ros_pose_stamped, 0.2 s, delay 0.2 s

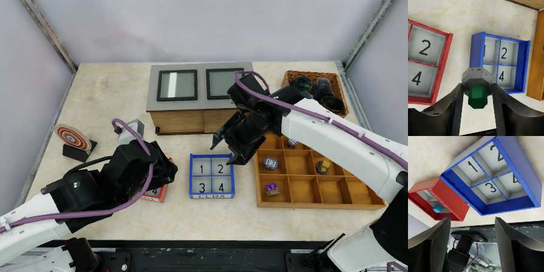R 272 -45 136, 16 31 -94, -62 -71 -34, 52. L 222 104 149, 71 -25 -66, 10 -89 44, 34. Camera -5 -5 709, 50 2 -87, 0 -100 -2
right_pose: {position: {x: 0.2721, y: -0.0448, z: 0.1360}, orientation: {x: -0.924, y: 0.340, z: -0.024, w: 0.174}}
right_gripper: {position: 0.0524}
left_pose: {position: {x: 0.2221, y: 0.1040, z: 0.1492}, orientation: {x: 0.903, y: 0.133, z: 0.363, w: 0.190}}
left_gripper: {position: 0.0344}

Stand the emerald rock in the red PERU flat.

right_pose: {position: {x: 0.2750, y: -0.1140, z: 0.1195}, orientation: {x: -0.949, y: 0.289, z: -0.100, w: 0.075}}
right_gripper: {position: 0.0525}
left_pose: {position: {x: 0.2143, y: 0.1289, z: 0.1227}, orientation: {x: 0.949, y: 0.033, z: 0.266, w: 0.165}}
left_gripper: {position: 0.0237}
